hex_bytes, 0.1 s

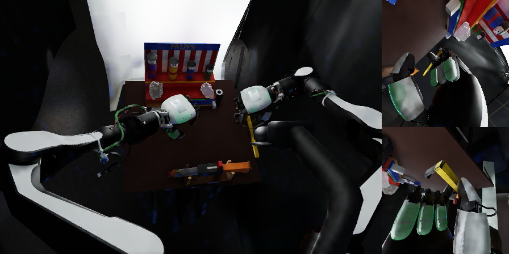R 314 731 509, 4 71 -70, 100 -3 3, 14, tips 46 91 66, 47 53 70, 21 76 6, 35 73 -11, 48 72 -25. L 83 728 473, 59 79 -17, 65 -35 67, 32, tips 31 -99 73, 31 -41 76, 20 -73 13, 36 -71 1, 49 -73 -16. Camera 800, 11 83 55, 99 -13 0

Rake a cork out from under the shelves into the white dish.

7F074081A8E07908B1FFF8008008008008008008008008008008008008008008007918037AE893868968B00800800800800800800800800800800800800800800800
